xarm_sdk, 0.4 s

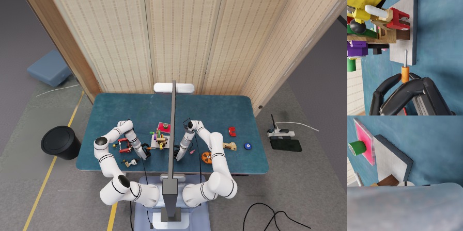R 345 -9 51, 58 46 -67, -71 -12 -70, 33, tips -25 95 122, -43 122 147, -35 73 84, -48 74 69, -61 80 56. L 354 161 74, 69 -20 -70, -71 3 -71, 13, tips 24 94 109, 52 111 135, 44 73 82, 57 75 69, 70 80 55. Camera -156 -2 1303, 54 -1 -84, -1 -100 1
right.set_servo_cartesian([344.7, -8.5, 50.5, -133.8, 14.8, -65.2])
right.set_gripper_position(269)
right.move_thumb(-24.9, 94.7, 122.4)
right.move_index(-42.8, 121.7, 147.0)
right.move_middle(-34.9, 73.5, 83.9)
right.move_ring(-47.6, 74.4, 69.1)
right.move_little(-61.5, 80.5, 55.8)
left.set_servo_cartesian([354.2, 161.2, 74.2, -134.5, -7.0, -99.4])
left.set_gripper_position(107)
left.move_thumb(24.3, 94.2, 109.4)
left.move_index(51.9, 111.0, 134.5)
left.move_middle(44.5, 73.2, 82.3)
left.move_ring(57.3, 75.1, 68.6)
left.move_little(69.9, 80.4, 54.5)

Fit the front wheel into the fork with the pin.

right.set_servo_cartesian([348.1, 30.2, 47.3, -130.0, 19.9, -65.8])
right.set_gripper_position(0)
right.move_thumb(-24.9, 94.7, 122.5)
right.move_index(-42.8, 121.2, 146.9)
left.set_servo_cartesian([354.1, 161.3, 74.2, -134.5, -7.0, -99.5])
left.set_gripper_position(0)
left.move_thumb(24.4, 94.1, 109.6)
left.move_index(51.9, 110.9, 134.5)
